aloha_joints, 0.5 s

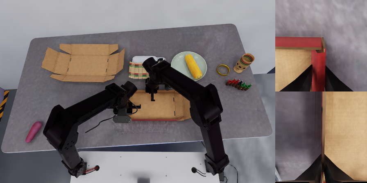R joints 32 128 101 -53 -11 125, 379 -30 35, 2 26 -96, -100 5 0, 2. L joints -39 108 72 -54 0 143, 266 94 29, -2 -1 -100, 4 100 -1, 15. Camera 0 -14 878, 41 4 -91, -2 -100 -5
[-0.676, 1.885, 1.264, -0.935, -0.008, 2.502, 0.17, 0.557, 2.228, 1.760, -0.933, -0.197, 2.185, 0.03]

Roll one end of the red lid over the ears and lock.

[-0.668, 1.877, 1.254, -0.914, -0.031, 2.512, 0.00, 0.558, 2.225, 1.755, -0.927, -0.198, 2.183, 0.00]
